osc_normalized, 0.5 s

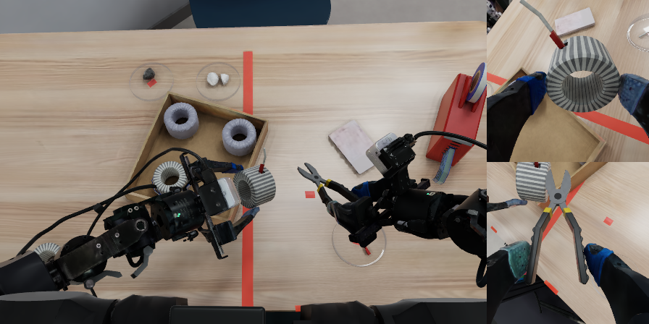R 221 -132 202, 35 65 -68, 59 -71 -38, 47. L 258 9 144, 47 -77 -44, -88 -37 -29, 62. Camera -1 -11 865, 39 3 -92, 2 -100 -3

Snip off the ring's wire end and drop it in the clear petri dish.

[0.007, 0.088, 0.007, 0.030, 0.041, 0.042, 0.07, -0.004, -0.089, 0.010, -0.027, -0.070, -0.067, 0.00]
